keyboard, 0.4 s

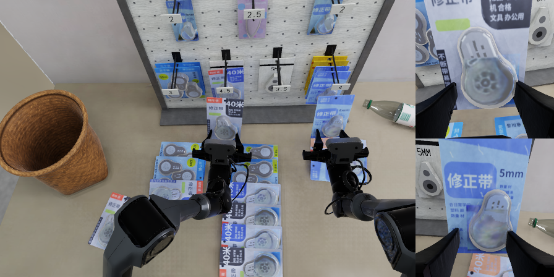R 256 791 435, 2 21 98, 100 -2 -1, 56. L -40 795 449, 9 20 98, 99 7 -10, 69. Camera 927, -9 87 48, 99 11 0

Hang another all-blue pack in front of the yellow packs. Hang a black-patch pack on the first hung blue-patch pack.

R> w1 x41 L> f1 w1 x41
